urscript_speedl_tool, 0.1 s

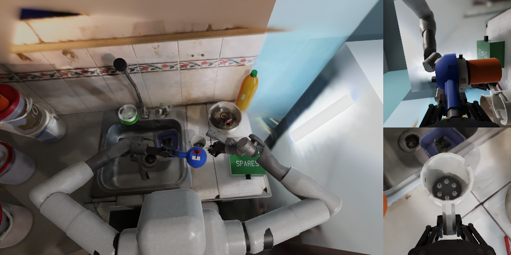R 83 984 366, -55 79 29, 47 1 88, 20. L -80 849 289, 99 2 -15, -1 100 5, 24. Camera 1238, -2 89 45, 100 2 0

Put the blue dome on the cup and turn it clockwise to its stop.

speedl(in_tool([0.000, 0.000, 0.000, 0.00, 0.00, 0.00]), a=5) # right
rq_move(255) # right
speedl(in_tool([-0.188, 0.005, -0.120, -0.10, -0.63, 0.18]), a=5) # left
rq_move(255) # left
